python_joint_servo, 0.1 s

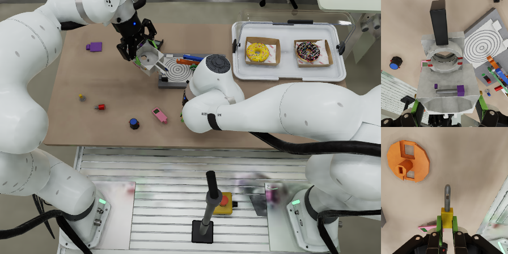R joints -31 -10 89 -136 33 149 115, 283 59 65, 1 28 -96, -99 -16 -6, 18. L joints -27 -11 11 -121 -19 108 -60, 446 191 208, -16 -30 -94, 79 -61 6, 79. Camera -208 25 1051, 42 1 -91, 2 -100 0
right.servo_j([-0.548, -0.169, 1.551, -2.382, 0.577, 2.602, 2.004])
right.gripper.move(0.018)
left.servo_j([-0.473, -0.193, 0.191, -2.119, -0.337, 1.886, -1.039])
left.gripper.move(0.079)

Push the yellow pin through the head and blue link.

right.servo_j([-0.359, -0.181, 1.296, -2.387, 0.598, 2.551, 1.778])
right.gripper.move(0.001)
left.servo_j([-0.481, -0.137, 0.158, -2.043, -0.290, 1.882, -1.173])
left.gripper.move(0.039)
